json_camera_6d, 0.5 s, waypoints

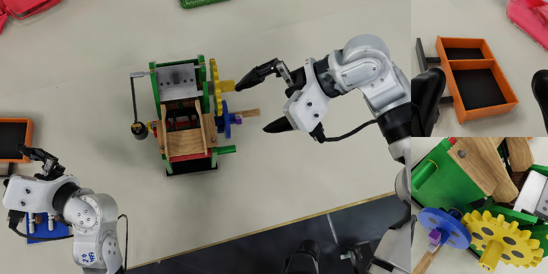R 79 -46 663, -80 33 51, -56 -71 -42, 81. L -311 50 709, -85 -39 36, 38 -92 -9, 51. Camera 835, 0 -25 -97
{"right": {"position": [0.079, -0.046, 0.663], "rotation": [-0.223, 0.620, -0.752, -0.561, -0.713, -0.421], "gripper": 0.081}, "left": {"position": [-0.311, 0.050, 0.709], "rotation": [-0.368, -0.061, -0.928, 0.383, -0.919, -0.092], "gripper": 0.051}}

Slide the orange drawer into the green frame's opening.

{"right": {"position": [0.103, -0.044, 0.661], "rotation": [-0.141, 0.242, -0.960, -0.284, -0.939, -0.195], "gripper": 0.082}, "left": {"position": [-0.335, 0.029, 0.748], "rotation": [-0.486, -0.199, -0.851, 0.059, -0.979, 0.195], "gripper": 0.050}}
